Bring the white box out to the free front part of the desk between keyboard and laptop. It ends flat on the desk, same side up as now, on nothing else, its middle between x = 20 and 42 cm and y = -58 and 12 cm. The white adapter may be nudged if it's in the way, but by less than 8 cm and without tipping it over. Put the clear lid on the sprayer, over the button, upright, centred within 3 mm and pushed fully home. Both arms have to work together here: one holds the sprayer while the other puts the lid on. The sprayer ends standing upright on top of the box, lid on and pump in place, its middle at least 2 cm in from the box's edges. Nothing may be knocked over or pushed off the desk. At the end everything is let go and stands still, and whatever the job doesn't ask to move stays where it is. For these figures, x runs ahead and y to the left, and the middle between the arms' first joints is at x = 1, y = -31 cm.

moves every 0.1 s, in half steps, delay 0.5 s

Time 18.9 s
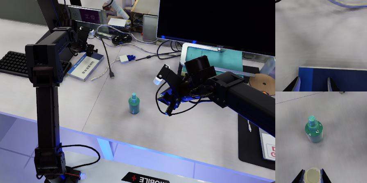C553 R516642356437571532548502588020 L433675453521582553593500463034

L512478518511502496500
L512478518511502496500
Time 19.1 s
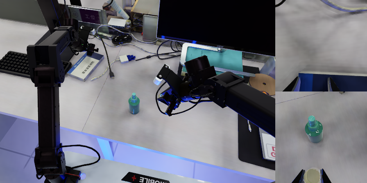C553 R516642356437571532548502588020 L434675455521582553593500463034

L512478518511502496500
L511480516509502496500
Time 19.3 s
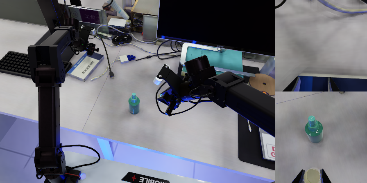C553 R516642356437571532548502588020 L434676455521582553593500463034

L508484511507502496500
L504486507
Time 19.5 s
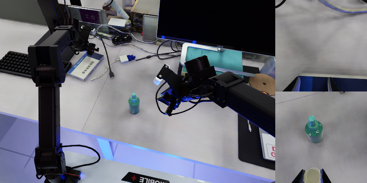C553 R516642356437571532548502588020 L434676455521583552593500463034

L501490504
L500494502
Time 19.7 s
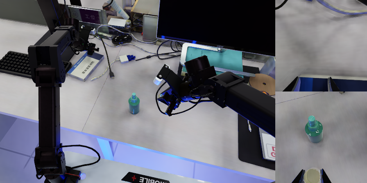C553 R516642356437571532548502588020 L434675456521582553593500463034

L500494502
L500494502
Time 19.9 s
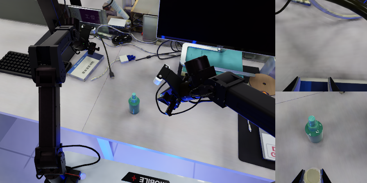C553 R516642356437571532548502588020 L435675457522581555593500462034

L500496500
hold
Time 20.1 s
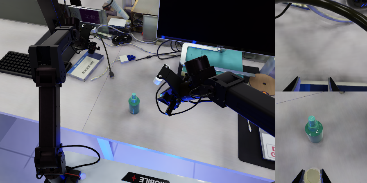C553 R516642356437571532548502588020 L436674457523580556592500462034

hold
hold
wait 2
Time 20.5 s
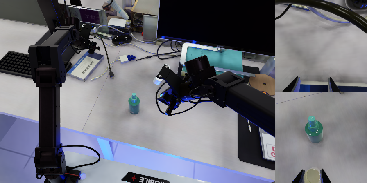C553 R516642356437571532548502588020 L436674457523580556592500462034

hold
hold
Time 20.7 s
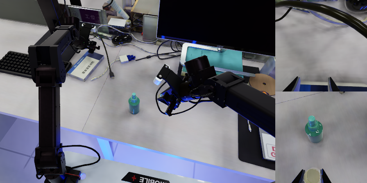C553 R516642356437571532548502588020 L436673458523579556592500462034

hold
L506510511500504500500
L514522520498506500500
L516536517496506501500
L514548507494506501500
L505542495
L497536484
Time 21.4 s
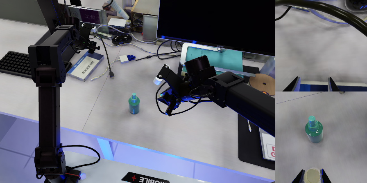C553 R516642356437571532548502588020 L436673458523579556592500462034

L486524458500496500500
L476522429494492501500
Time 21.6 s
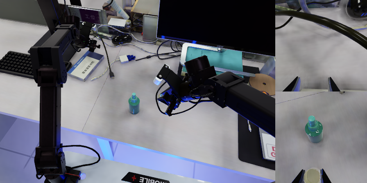C553 R516642356437571532548502588020 L437674460524579557592500461034

L479524443490492502500
L475528444490490502500
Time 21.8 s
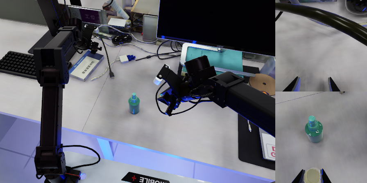C553 R516642356437571532548502588020 L438678461525579555591500459034

L471530426491488504500
L473528434489490504500
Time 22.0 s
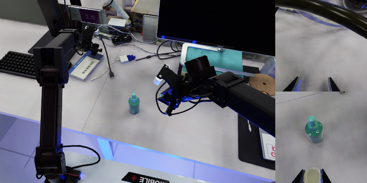C553 R516642356437571532548502588020 L438678460526578557591500458034

L469530435488488502500
L466532423488486502500
